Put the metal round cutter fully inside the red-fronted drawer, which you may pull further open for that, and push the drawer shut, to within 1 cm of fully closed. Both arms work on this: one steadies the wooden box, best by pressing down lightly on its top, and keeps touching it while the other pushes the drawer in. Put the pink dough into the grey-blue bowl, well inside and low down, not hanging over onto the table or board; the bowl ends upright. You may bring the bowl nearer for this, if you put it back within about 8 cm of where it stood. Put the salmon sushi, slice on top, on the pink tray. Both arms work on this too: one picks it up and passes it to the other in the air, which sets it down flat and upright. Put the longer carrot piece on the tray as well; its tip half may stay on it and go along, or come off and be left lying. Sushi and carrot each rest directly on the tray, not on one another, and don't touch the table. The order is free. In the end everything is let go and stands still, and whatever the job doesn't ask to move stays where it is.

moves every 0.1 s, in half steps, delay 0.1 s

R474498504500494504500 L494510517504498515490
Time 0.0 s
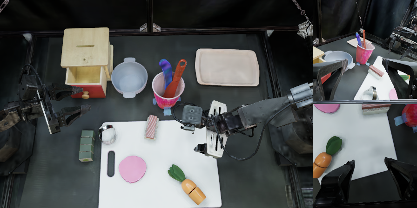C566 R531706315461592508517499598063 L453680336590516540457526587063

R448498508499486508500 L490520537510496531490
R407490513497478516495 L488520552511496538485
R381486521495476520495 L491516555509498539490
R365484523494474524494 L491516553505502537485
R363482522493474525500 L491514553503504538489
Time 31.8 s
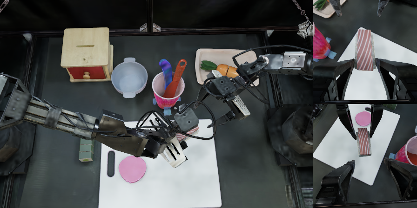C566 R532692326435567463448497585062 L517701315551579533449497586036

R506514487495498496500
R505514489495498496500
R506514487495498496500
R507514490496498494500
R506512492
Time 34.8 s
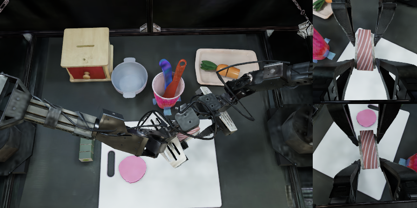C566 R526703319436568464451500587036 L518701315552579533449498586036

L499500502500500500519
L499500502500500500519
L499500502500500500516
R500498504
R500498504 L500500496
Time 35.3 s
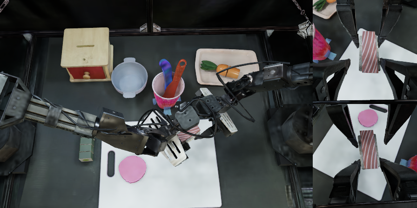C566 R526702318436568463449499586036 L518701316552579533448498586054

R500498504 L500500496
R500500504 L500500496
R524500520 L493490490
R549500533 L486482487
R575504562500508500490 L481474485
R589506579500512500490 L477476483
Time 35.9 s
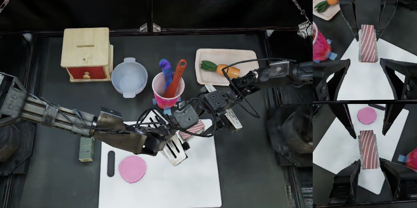C566 R533702323435568464451499587036 L517697315552579533448499586054

R588510597498524499490 L475476482
R582514605498532499490 L474476484
R576514609498538499490 L476496485499506508500
R574514610498540499490 L477518483496510514500
R572514609498538499490 L472540479494516524500
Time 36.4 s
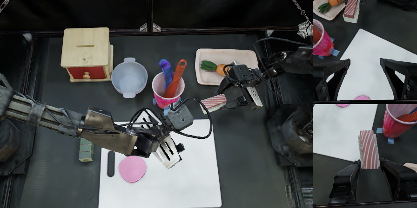C566 R551703348428567482474499597036 L513693312551580531451498587054

R574516610498538499490 L463554475491520531500
R574516610496538498490 L459562473489522534500
R570514613496540498490 L457568474488522536500
R568512616498538499490 L456576476487522538500
R568512616500538500490 L457576474487522538500
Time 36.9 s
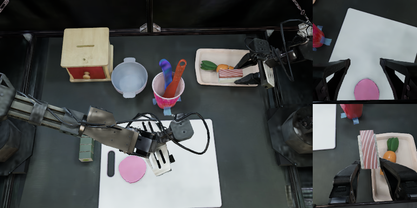C566 R566706372427568504504500600036 L505702306537592516469496595054

R565528610500536500490 L457576474487522538500
R561544604500532500490 L459570473487522538500
R543564574499520502490 L469558477488518532500
R529576548499510502490 L476548480490514526500
R514568524 L482538486494510519500
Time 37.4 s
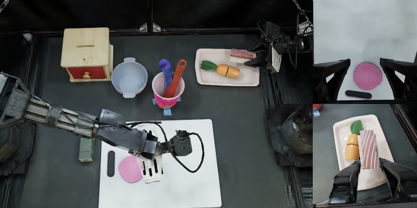C566 R578716390428568518523499597036 L497713300515599504487498599054

R507554514 L487532490495506515500
R503536508 L490528493496504514500
R502528505 L492524494495504511500
R502516505 L495520496497502507500
R503508503 L498516499
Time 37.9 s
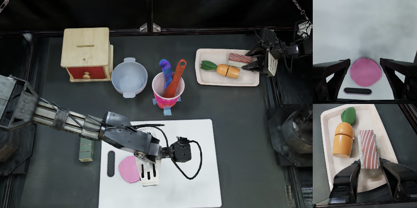C566 R579724392429568518524500597036 L495716299508600501491499600054

R501504503500500500514 L500514500
R503502503500500500513 L500514500
R500502500500500500511 L500514500
L500514500
L501510503
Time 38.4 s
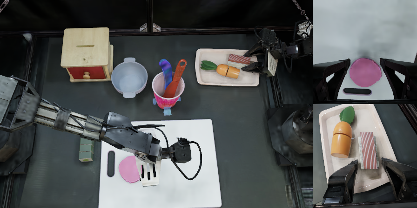C566 R579724392429568518524500597048 L495717298507600501491500600054

L499506502
hold
R505474498500492500500
R511446496500484500500
R508416477502474501500
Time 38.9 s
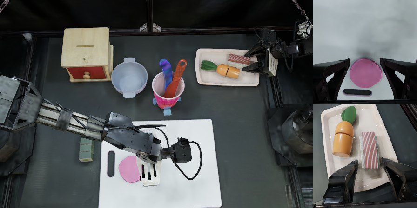C566 R579721392428568514520501598048 L495718299506600501491500600054

R503404455502466501500
R484432418502462501500
R471464393502460501500
R460488375499460502495
R453494365499460502495
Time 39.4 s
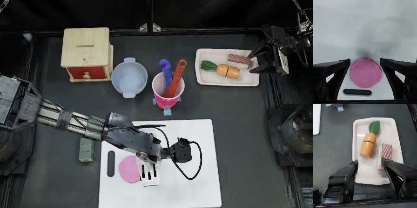C566 R576709375425567496495500600046 L495718299506600501491500600054

R450498366499460502494
R449502365499460502500
R448506367497460501500
R444508370497462501500
R441512373497462501495
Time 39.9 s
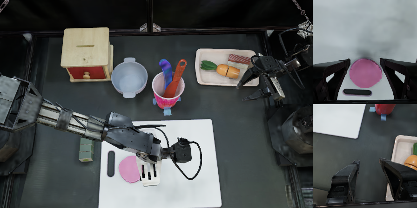C566 R565709348429566474465499594041 L495718299506600501491500600054

R440512375497462501495
R439516376497464501495
R438518378496464500500
R438522380496464500500
R437522382497464501500
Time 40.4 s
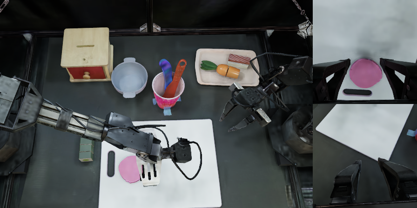C566 R551712321439564454439500579034 L495718299506600501491500600054

R443526402497470501500
R451532419500476500500
R468536453498488499500
R482538477
R494530493
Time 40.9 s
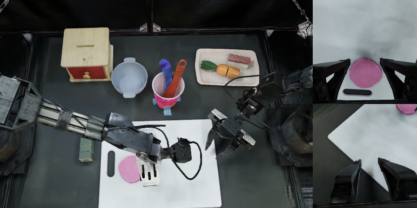C566 R542719306447564444427499568034 L495718299506600501491500600054

R497522497
R498510495
R501506494
R500500496
R501500494
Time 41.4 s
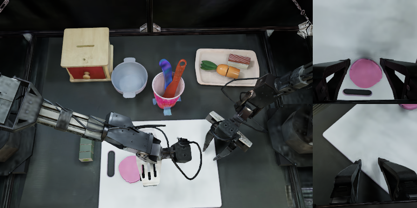C566 R542722307447564444428500569034 L495718299506600501491500600054

R502500495
R501500494
R500500496
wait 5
R500504500 L502516501
R500512500 L501534503
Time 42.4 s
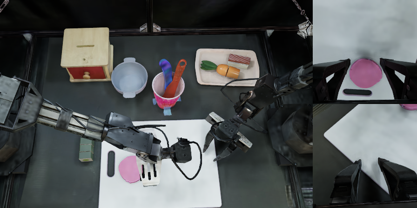C566 R542722306447564444427500568034 L495719299506600501491500600054

R500516500 L499536502
R500516500 L495532502
R500516500 L494524504
R503518499 L494522504
R505518502 L494514504
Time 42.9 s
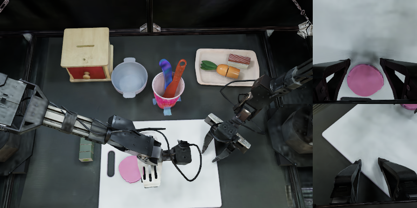C566 R541723305446562443427499568034 L495724299507600501491500600054

R507518503 L494508504
R510516502504500495500 L490508502
R511518505505500494500 L484510502
R512518503505500494500 L478512499
R512518503503500493500 L473512497
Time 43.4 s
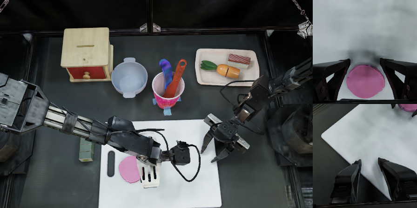C566 R540723305445561443427499568034 L495725299508600500491500600054

R511518505505500494500 L461512494
R511518505505500494500 L449514492
R511518505505500494500 L438514487
R512518503505500494500 L430512484
R512518503505500494500 L425514482502502505500
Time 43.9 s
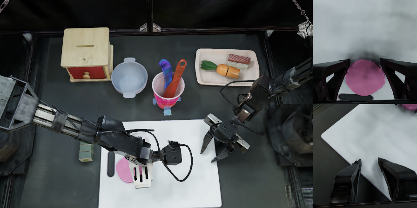C566 R540723305445561443427499569034 L488725298510600500491501600054

R514518504505498494500 L421514480501502507500
R513518506505498494500 L427512482501502507500
R513518506503500493500 L430514486501502507500
R513518506503500493500 L438514487
R514518504503500493500 L443514490
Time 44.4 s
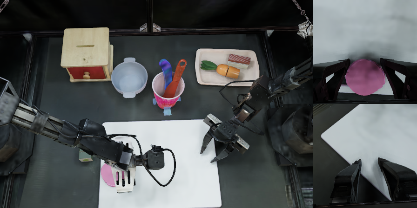C566 R540723305445561443427499568034 L477725295510600500491500600054

R514502504502502490500 L452514489
R513488506501502487500 L458514492
R505462502504500486500 L468514494
R491436500503500488500 L474514495
R461444494507498484500 L477498498517518497500
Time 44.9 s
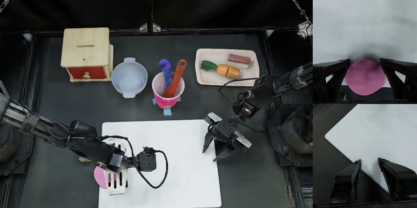C566 R541719305451566443429506570034 L473725294510600500491501600054

R438460492512496479500 L478480499530534487500
R424480488517496477500 L486466498539548480500
R420492488519500478500 L497454501540550474500
R417500489521508479500 L500450504540550470500
R415500490522514481500 L500448504538550469500
